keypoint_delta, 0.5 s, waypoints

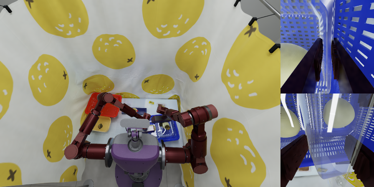R 150 1154 419, -19 98 11, -98 -18 -12, 48. L 43 1258 348, 8 99 8, -99 9 -13, 10. Camera 1310, -1 84 54, 100 1 0

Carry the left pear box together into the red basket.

R493414502494499498509502501 L487414501506499500495500498
